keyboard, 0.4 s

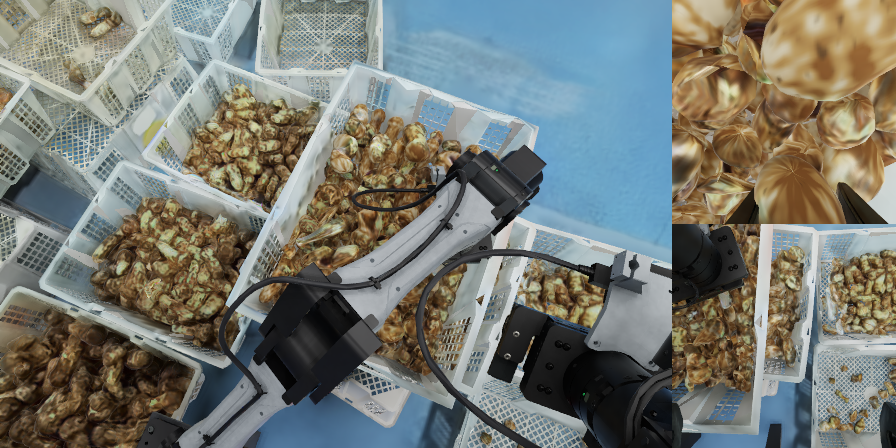R 220 432 42, 16 88 44, 94 0 -34, 98. L 174 669 206, 2 100 1, 100 -2 0, 34. Camera 1119, 1 93 36, 100 -1 0

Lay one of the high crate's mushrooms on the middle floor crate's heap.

L> a8 r46 w1 i3 l4 x2
